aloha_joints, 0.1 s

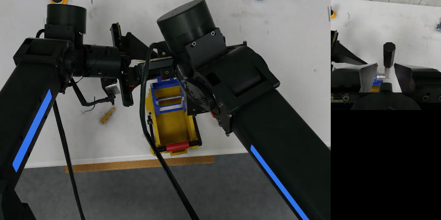R joints 29 125 111 -42 11 -163, 505 -8 220, 56 9 -82, 16 -99 0, 31. L joints -6 138 106 -37 61 -125, 494 39 168, 9 -90 -44, -97 -17 16, 29. Camera 261 33 759, 24 -1 -97, -2 -100 0
[-0.099, 2.405, 1.858, -0.643, 1.067, -2.177, 0.35, 0.513, 2.189, 1.931, -0.734, 0.195, -2.852, 0.37]

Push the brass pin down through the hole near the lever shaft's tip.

[-0.098, 2.407, 1.861, -0.646, 1.097, -2.174, 0.36, 0.512, 2.194, 1.928, -0.744, 0.203, -2.854, 0.38]
